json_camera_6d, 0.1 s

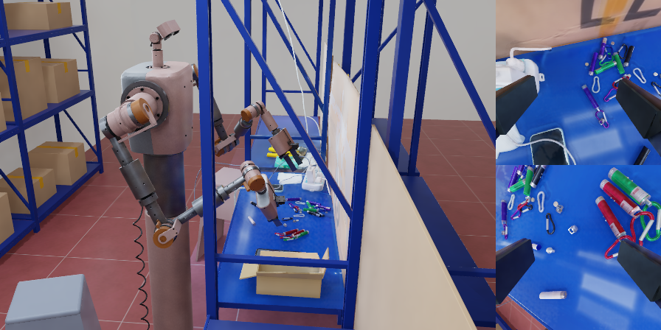R 107 181 1811, 37 59 71, 8 75 -66, 78. L 206 -1 2084, 53 84 8, -36 31 -88, 78. Camera 867, 0 -94 -34
{"right": {"position": [0.107, 0.181, 1.811], "rotation": [0.925, -0.301, -0.232, 0.078, 0.747, -0.660], "gripper": 0.078}, "left": {"position": [0.206, -0.001, 2.084], "rotation": [0.765, -0.437, -0.473, -0.365, 0.311, -0.877], "gripper": 0.078}}

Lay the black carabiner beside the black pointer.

{"right": {"position": [0.122, 0.175, 1.870], "rotation": [0.963, -0.256, -0.082, 0.131, 0.714, -0.688], "gripper": 0.078}, "left": {"position": [0.206, -0.001, 2.084], "rotation": [0.765, -0.435, -0.474, -0.366, 0.311, -0.877], "gripper": 0.078}}
